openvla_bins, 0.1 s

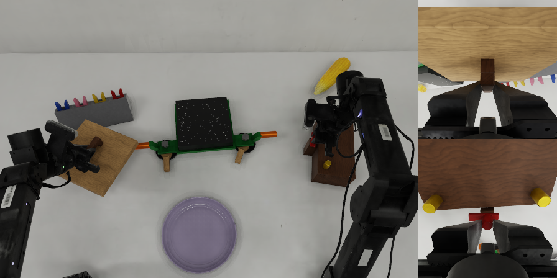R 298 -1 895, -23 40 89, -24 86 -45, 16. L -315 28 844, 32 -24 92, -91 -35 23, 16. Camera 885, -2 -47 -88

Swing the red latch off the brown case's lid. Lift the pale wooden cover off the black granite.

128 128 128 128 127 127 110 118 138 138 129 120 114 0
